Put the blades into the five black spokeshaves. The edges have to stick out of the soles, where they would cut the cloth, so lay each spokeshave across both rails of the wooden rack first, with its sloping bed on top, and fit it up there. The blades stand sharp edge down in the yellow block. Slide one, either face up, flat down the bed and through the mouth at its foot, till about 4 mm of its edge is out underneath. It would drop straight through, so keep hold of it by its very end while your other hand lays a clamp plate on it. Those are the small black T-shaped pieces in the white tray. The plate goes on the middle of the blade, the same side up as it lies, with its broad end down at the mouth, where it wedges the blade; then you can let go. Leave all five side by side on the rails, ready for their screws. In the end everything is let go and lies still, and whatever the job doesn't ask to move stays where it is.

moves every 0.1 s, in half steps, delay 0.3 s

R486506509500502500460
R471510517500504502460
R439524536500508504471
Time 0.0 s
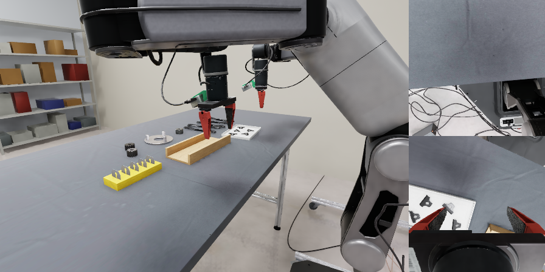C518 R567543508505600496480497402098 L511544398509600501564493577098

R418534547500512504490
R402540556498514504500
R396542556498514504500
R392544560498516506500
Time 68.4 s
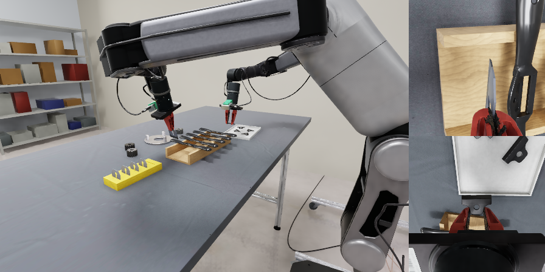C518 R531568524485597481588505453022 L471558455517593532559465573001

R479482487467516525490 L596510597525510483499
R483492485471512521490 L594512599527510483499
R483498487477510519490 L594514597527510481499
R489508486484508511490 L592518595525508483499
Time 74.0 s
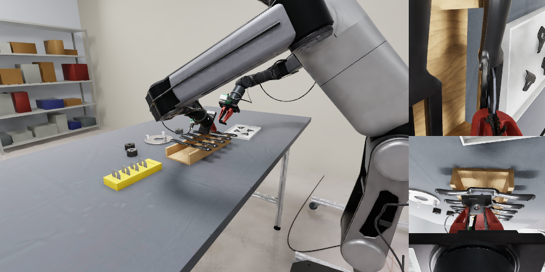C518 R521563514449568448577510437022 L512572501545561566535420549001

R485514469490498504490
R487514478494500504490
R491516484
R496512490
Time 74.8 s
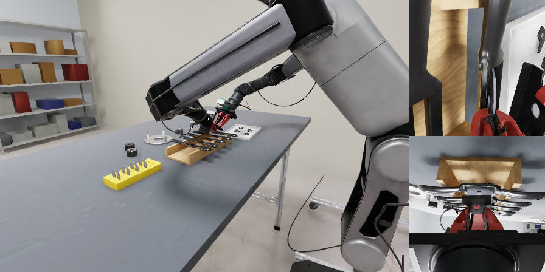C518 R516567506444560442576509436022 L512572501545561566535420549001

hold
R500502498 L502500500
R498504498
R498508494 L502500502
R498512494502500498490
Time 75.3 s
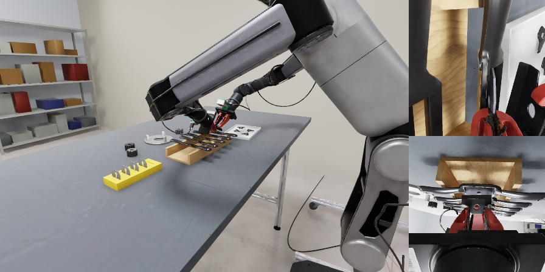C518 R515567505444560442576509436022 L512572501545561566535420549001

R500512492
R502510492
R504508494500498494490
R506506494500496492490
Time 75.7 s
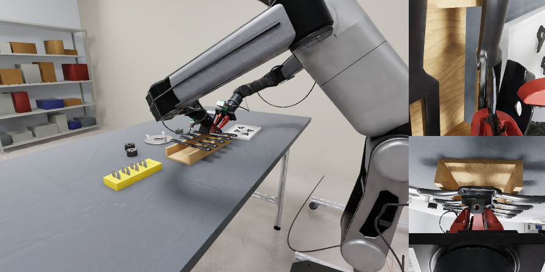C518 R515569505444560443576510436022 L513572502545561566535420549001

R502508494499492486490
R500510496501490480490
R498508498507492480490
R500508498511492482490
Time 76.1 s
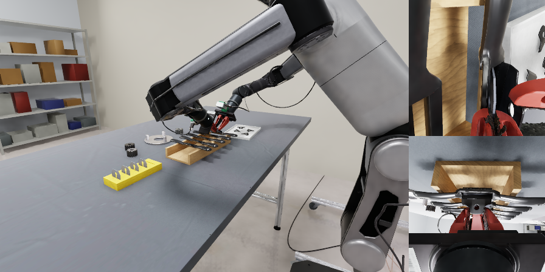C518 R515570504446562443577508436022 L513573501545561566536421549001

R500506498512494488490
R500506500512498492490
R502504500508498496490
hold
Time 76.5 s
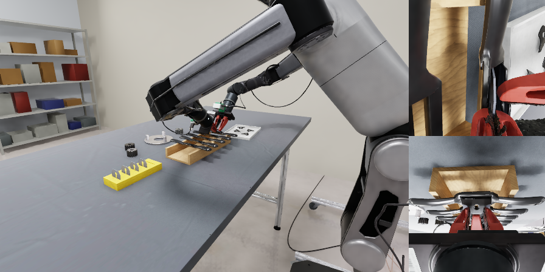C518 R515571504459571443580499441022 L513573501545561566535421550001

hold
hold
hold
hold
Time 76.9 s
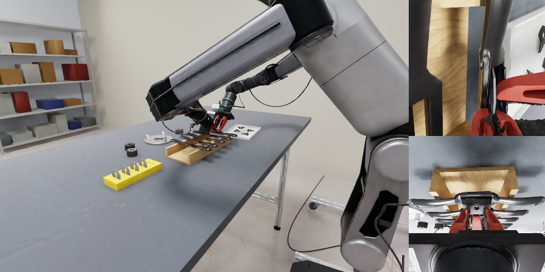C518 R515572504461574445580499441022 L513573501545561566535421550001

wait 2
R502502500500500500514
R502502500500500500509
R500502500500500500505
R496496500
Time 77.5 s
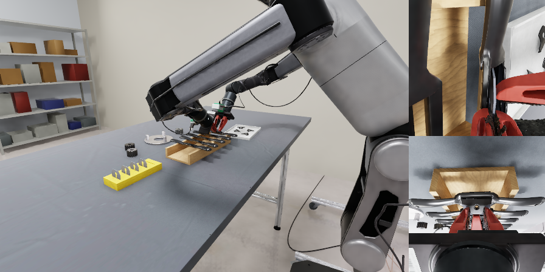C518 R515572504461574446581499441024 L513573501545561566535421550001

R496496498
R496496500
R496494500
R498494498
R498494498
R496496500
R496496500
R498494498
R498494498
R496494500
R496496500
R498494498
R498494498
R496496500
R496496500
R498494498
R498494498
R498496500
R496496500
R496494500
R498494498
R498494498
R496494500
R496496500
R498494498
R498494500
R496496500
R496496500
R498494498
R500490502
R502486506
R511472516
R519458527
R534454541510488498500
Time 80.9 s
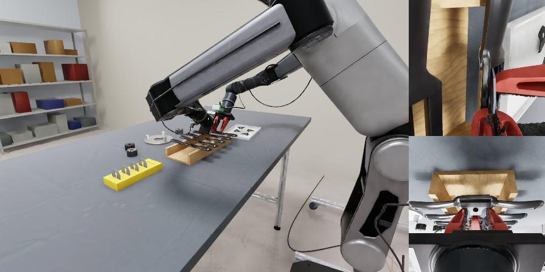C518 R516573504462575446581499442031 L513573502545561566535421550001

R548460548520476495500
R564476546536456489500
R580494543547440484500
R582500539556430490500
